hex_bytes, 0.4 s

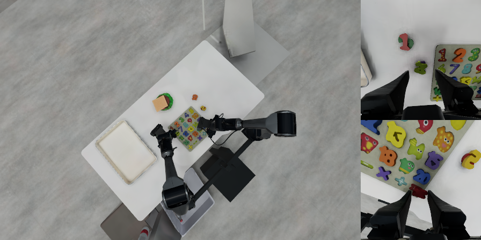R 197 901 61, 0 100 0, 32 0 95, 35. L -77 895 -13, 0 100 -1, 69 0 73, 60. Camera 943, 0 99 12, 100 0 0

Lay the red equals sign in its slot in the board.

7F07C38788038068B1B0A800800800800800800643
